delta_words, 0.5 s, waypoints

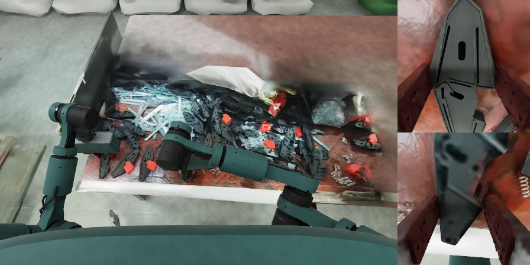R -41 647 219, 0 100 0, 100 0 4, 33. L -350 667 286, 0 100 1, 100 0 1, 45. Base. Head 0 60. Camera 684, 0 87 50, 100 0 0

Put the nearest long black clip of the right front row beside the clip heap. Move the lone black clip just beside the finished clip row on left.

R left 2 down 20 near 2 tipaway 0 close 19 L right 0 tipaway 0 close 18 B500500500
